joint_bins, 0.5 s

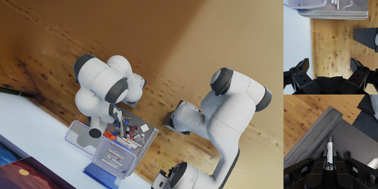R joints -19 -1 10 -171 -33 147 123, 208 -302 24, -35 -24 -91, -55 83 -1, 9. L joints -1 -42 0 -153 1 114 46, 340 224 318, 4 1 -100, -100 4 -4, 85. Camera 139 -35 1259, -14 -8 -99, -49 87 0

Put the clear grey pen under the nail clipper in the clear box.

129 122 129 127 134 125 123 1 128 128 128 128 128 128 128 255
